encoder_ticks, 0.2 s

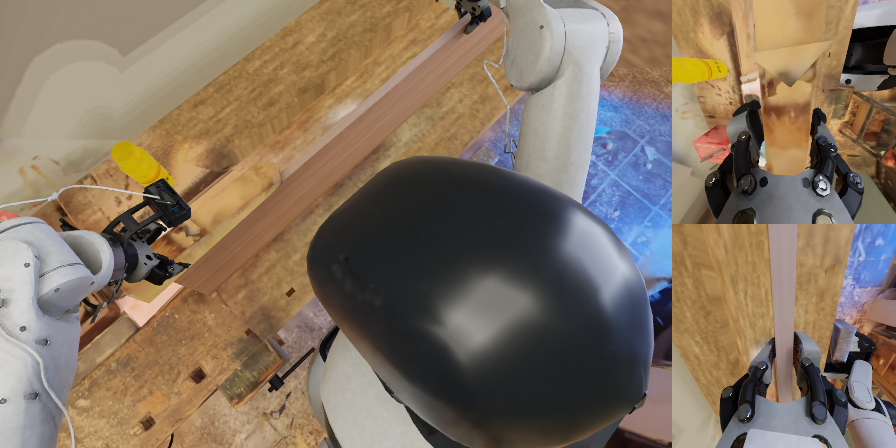R joints -124 59 66 -53 106 51 47, 421 -663 231, 0 -30 -95, -100 1 0, 21. L joints 130 42 -151 -95 -19 -50 -64, 432 172 301, 9 -34 -94, -100 -1 -9, 61. Camera 118 73 951, 22 -21 -95, -70 -71 0
635,2718,2795,1451,3252,2627,2588,21,3529,2522,334,970,1835,1480,1323,61

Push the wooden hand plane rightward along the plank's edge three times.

635,2718,2795,1451,3252,2627,2588,0,3551,2556,302,968,1828,1517,1323,20
